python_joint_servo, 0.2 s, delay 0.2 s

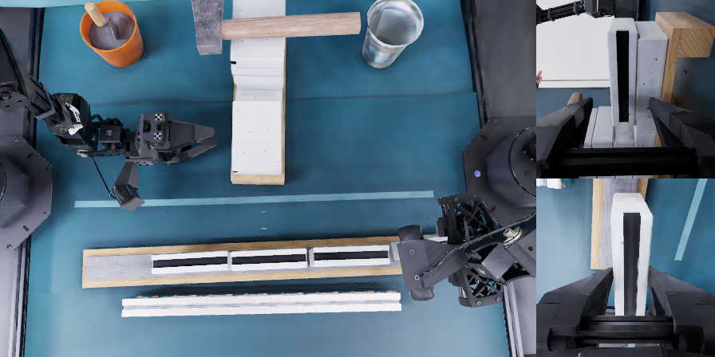R joints 40 -19 47 -6 62 35, -125 -283 116, 9 7 -99, 99 13 9, 30. L joints 23 30 61 26 -92 91, 68 81 87, -4 -100 1, 0 -1 -100, 53. Camera -156 -11 847, 20 -1 -98, -4 -100 0
right.servo_j([0.706, -0.331, 0.821, -0.098, 1.082, 0.610])
right.gripper.move(0.030)
left.servo_j([0.410, 0.530, 1.071, 0.455, -1.608, 1.593])
left.gripper.move(0.053)

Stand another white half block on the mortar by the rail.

right.servo_j([0.641, -0.243, 0.781, -0.018, 1.058, 0.626])
right.gripper.move(0.018)
left.servo_j([0.409, 0.539, 1.069, 0.456, -1.612, 1.589])
left.gripper.move(0.054)
